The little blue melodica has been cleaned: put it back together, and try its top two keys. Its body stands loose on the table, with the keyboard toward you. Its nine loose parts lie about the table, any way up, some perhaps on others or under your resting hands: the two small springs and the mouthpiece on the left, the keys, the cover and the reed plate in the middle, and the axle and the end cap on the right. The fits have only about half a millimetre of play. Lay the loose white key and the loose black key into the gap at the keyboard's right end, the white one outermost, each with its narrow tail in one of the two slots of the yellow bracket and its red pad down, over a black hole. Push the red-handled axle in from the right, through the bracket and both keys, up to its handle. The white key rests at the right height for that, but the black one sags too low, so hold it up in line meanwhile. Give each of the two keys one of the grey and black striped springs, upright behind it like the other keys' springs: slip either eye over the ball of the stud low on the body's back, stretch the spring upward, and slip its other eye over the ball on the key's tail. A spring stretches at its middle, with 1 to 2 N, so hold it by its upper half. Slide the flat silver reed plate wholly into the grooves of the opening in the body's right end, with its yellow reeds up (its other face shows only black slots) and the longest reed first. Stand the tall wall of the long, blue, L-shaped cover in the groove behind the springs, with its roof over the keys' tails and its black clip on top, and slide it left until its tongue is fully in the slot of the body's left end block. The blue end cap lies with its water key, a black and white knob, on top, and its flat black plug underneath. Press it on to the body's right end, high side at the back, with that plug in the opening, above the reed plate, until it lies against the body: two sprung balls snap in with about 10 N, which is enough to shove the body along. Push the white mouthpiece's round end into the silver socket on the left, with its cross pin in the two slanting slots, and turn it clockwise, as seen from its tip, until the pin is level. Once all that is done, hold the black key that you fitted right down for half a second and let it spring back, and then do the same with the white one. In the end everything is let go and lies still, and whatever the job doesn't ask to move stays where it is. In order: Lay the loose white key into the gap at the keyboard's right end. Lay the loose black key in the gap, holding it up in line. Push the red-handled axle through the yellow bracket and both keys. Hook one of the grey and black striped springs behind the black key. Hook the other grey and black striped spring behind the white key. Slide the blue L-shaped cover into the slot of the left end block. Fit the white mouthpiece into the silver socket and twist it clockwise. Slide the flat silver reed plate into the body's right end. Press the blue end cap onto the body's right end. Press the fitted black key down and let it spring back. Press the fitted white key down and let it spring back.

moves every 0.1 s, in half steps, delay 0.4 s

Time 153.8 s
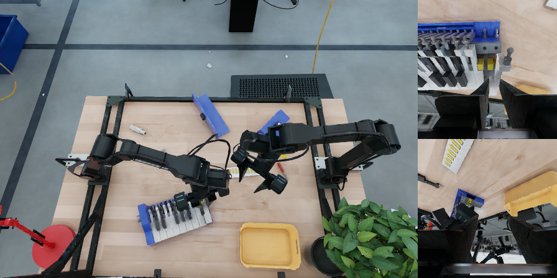C565 R527705306460579454577502436055 L491734292514591461595499531017

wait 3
L498506501
L500508500
L499510498
L499510498
L500510500
L500508500
L498510501
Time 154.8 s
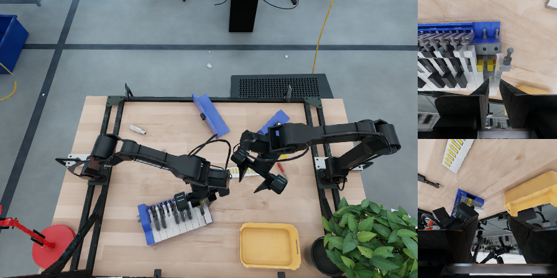C565 R527705306460579454577502436055 L491735292514591462595499531017

L500510500
L499510498
L500510500
L499512498
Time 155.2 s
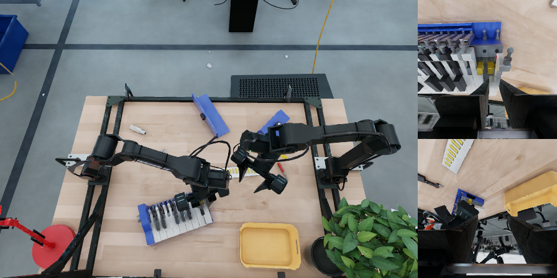C565 R527705306460579454577502436055 L491737292514591461595499531017

L500510500
L500510500
L500510500
L500506500
